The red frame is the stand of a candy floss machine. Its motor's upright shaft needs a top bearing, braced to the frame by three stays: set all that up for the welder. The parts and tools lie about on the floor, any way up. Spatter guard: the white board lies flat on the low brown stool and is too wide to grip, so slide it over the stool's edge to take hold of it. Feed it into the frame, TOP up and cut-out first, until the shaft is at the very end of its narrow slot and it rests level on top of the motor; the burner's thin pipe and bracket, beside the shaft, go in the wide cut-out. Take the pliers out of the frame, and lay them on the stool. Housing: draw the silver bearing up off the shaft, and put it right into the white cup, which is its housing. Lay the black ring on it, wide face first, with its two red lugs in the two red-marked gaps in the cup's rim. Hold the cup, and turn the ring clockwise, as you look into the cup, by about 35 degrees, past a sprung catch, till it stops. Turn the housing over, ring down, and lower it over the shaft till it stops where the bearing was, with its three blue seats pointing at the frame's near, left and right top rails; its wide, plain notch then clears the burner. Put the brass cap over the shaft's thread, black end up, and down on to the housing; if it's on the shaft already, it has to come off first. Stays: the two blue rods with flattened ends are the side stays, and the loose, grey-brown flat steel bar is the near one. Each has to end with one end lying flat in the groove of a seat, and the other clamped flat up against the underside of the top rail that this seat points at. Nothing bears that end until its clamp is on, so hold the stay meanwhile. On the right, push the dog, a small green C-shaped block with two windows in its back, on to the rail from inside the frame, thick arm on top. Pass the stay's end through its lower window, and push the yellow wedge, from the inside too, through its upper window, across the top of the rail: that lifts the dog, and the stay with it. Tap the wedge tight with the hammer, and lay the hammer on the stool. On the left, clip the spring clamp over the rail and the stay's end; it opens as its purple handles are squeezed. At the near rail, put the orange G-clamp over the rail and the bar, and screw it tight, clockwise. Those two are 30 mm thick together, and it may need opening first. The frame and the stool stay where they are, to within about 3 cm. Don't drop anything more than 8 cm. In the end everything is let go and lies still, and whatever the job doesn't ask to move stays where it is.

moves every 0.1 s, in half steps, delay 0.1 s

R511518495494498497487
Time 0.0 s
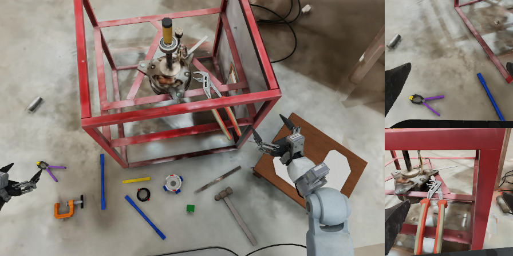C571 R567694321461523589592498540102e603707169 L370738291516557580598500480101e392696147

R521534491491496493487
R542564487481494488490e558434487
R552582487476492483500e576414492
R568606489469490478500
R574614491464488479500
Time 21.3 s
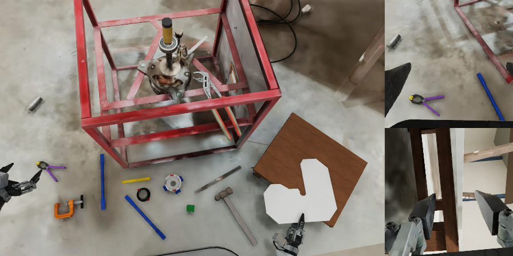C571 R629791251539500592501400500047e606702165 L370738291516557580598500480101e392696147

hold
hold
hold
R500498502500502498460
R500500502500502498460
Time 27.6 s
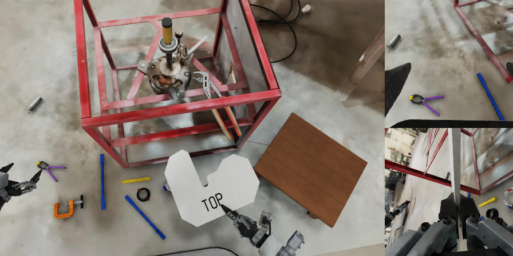C571 R536728258431528567550585517004e618643151 L370738291516557580598500480101e392696147

R498494500
R498496500
R498496500
R498494500
R498494500
R496496499
R496496499
R498494500
R498494500
R498496500
R498496500
R498496500
R498496500
R498496500
R498496500
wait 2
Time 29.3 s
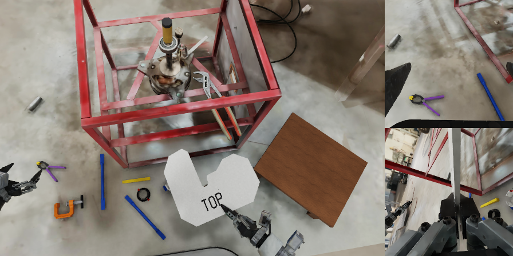C571 R535727258430527567549585517004e618644151 L370738291516557580598500480101e392696147

hold
R486480500501504508497
R473460503502506514497
R456444516501510522497
R448438530500512528497e475544473
R447450550501514526497e477576479
R451462566499514524497
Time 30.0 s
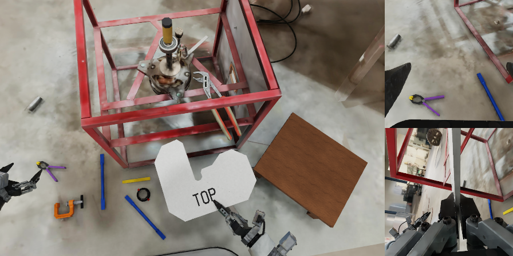C571 R528719260432517571538592514004e615647148 L370738291516557580598500480101e392696147

R449474582499514524497
R448480592497514524497
R444488606495514522497
R441494615495512520497
R434496619495512520497
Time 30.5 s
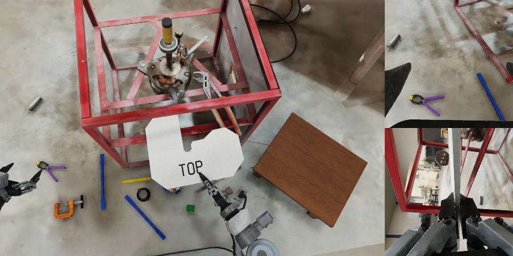C571 R517715282441509580521598505004e610679151 L370738291516557580598500480101e392696147

R432498620495514520497e398668572
R427498616496514518497e381648577
R421498611494514515497
R429500598494514513497
R439498585496512512497
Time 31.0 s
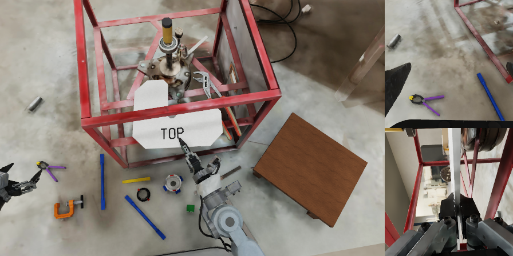C571 R499717313452507588505600495004e584720171 L370738291516557580598500480101e392696147

R461506584497506506497e473548601
R479508588e506534612
R495506588
R499508585
R506508577e508510580
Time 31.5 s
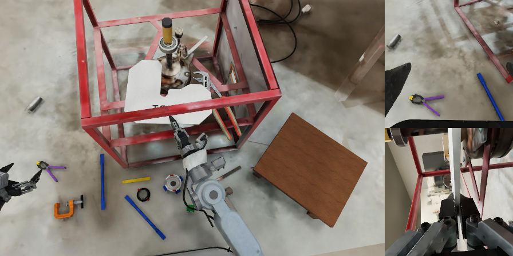C571 R492719334455506589501600493004e575731193 L370738291516557580598500480101e392696147

R509508570e516504577
R507506557
R502504547
R502502533
R505500525e518496535
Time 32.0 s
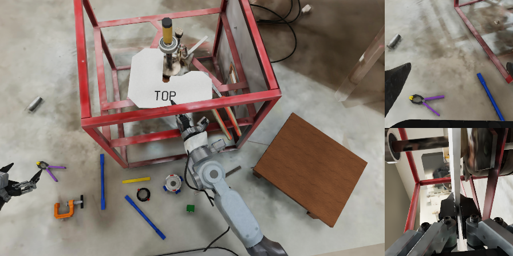C571 R493721349456507589501600493004e576732207 L370738291516557580598500480101e392696147

R502498512e519494525
R499498504
R496498499
hold
hold
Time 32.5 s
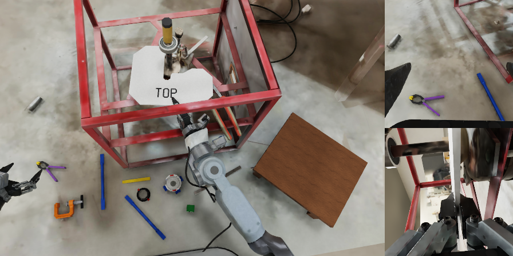C571 R494722351456507589501600493004e578732211 L370738291516557580598500480101e392696147

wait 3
R502500512
R507504525502502500497
R512506534
R512508534e510496530
R509504521e515494524
R506504517502500498497
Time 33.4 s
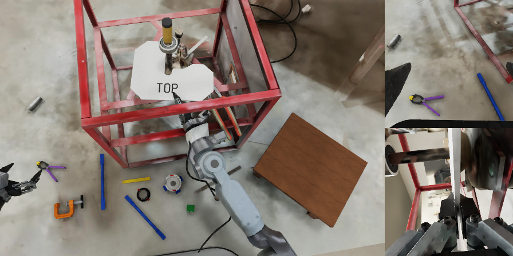C571 R495722357456506590500600494004e578732215 L370738291516557580598500480101e392696147

R500506516504500499497
R502508518
R501506510
R499504510
R498502512e510494517
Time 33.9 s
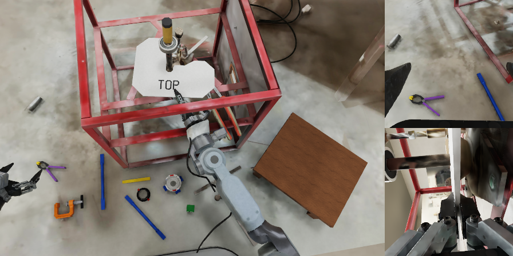C571 R496723361457504590502600496004e579731218 L370738291516557580598500480101e392696147

R500504514502500500497e512494520
R502504514
R503506510
R501502504
hold
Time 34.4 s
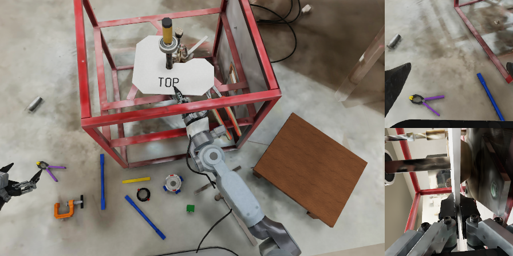C571 R495724363457503590502600497004e579731222 L370738291516557580598500480101e392696147

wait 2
R499502504
R501504510
R501504510
R501502508
R499500506
R499500506
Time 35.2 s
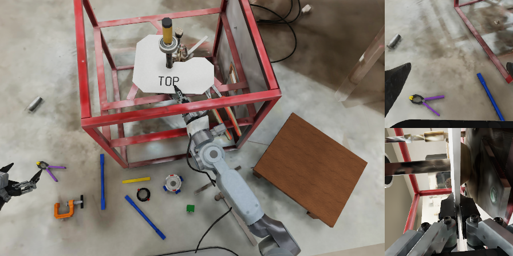C571 R496725365456503590502600497004e579730223 L370738291516557580598500480101e392696147

R501500506e509496511
R501500506e511494511
R500500500
hold
hold
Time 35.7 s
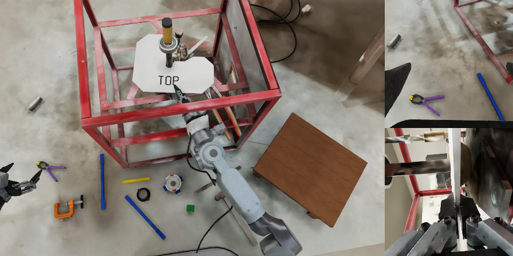C571 R495725366456503590502600497004e580730224 L370738291516557580598500480101e392696147

hold
R500504500
R500508500504500501497
R502510502
R502510500504500499497
R500508500
R500508500
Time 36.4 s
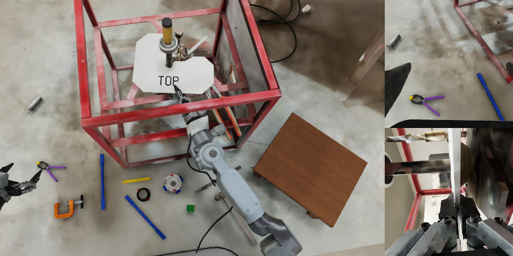C571 R495725366456500590501600501004e580730224 L370738291516557580598500480101e392696147

R500506500
R500506500
R500506500
R500506500
R500506500
R500506500
R500506500500500500527
R500506500500500500527
R508504483498500500522
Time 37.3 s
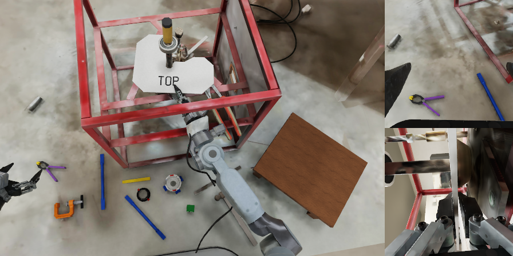C571 R495725366456499590501600502016e581730223 L370738291516557580598500480101e392696147

R516506468498500500507
R522498458
R521494462
R518490468
R521486464
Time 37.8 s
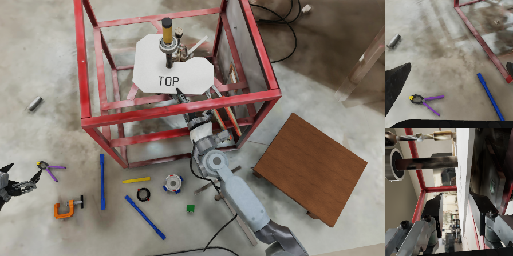C571 R498722359456498590501600502030e585729218 L370738291516557580598500480101e392696147

R524480457
R516488470
R506502489
R504510499
R504510499
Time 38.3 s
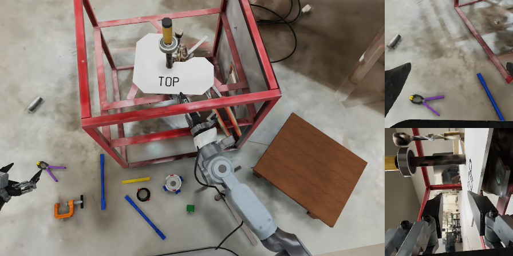C571 R501718353456498590501600502030e589728213 L370738291516557580598500480101e392696147

R504510499
R504510499
R504512499
R504512499
R502508500
R502508500
